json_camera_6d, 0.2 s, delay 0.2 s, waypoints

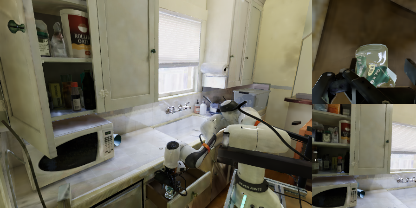R 78 545 1029, -4 93 36, -88 -21 43, 76. Camera 632, 0 -97 -24
{"arm": {"position": [0.078, 0.545, 1.029], "rotation": [-0.472, 0.302, -0.828, -0.880, -0.208, 0.426], "gripper": 0.076}}

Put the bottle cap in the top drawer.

{"arm": {"position": [0.078, 0.448, 1.006], "rotation": [-0.468, 0.312, -0.827, -0.883, -0.198, 0.425], "gripper": 0.077}}
